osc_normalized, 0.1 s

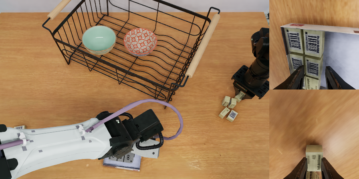R 373 -360 23, -1 0 -100, -72 -70 1, 19. L 216 18 29, 32 -2 -95, -94 14 -32, 30. Camera 0 -9 721, 49 0 -87, 0 -100 0

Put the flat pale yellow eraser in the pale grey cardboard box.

[-0.001, -0.001, 0.022, 0.000, 0.000, 0.000, 0.74, 0.001, 0.003, 0.016, -0.003, -0.001, 0.006, 0.26]
